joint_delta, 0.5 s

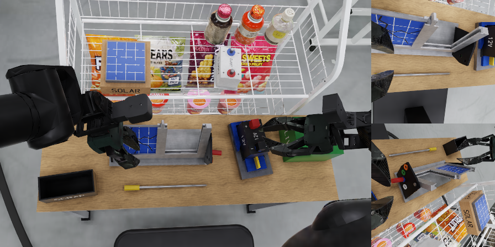R joints 4 -50 19 -123 -22 41 48, 356 -123 88, 14 74 -66, 94 -30 -14, 30. L joints 75 124 33 -109 54 13 -35, 322 202 38, -17 -46 -87, -98 -1 20, 30. Camera 133 204 854, 31 -15 -94, -5 -99 14

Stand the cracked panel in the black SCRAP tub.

R744459325419482396401501 L506551549628578467354499
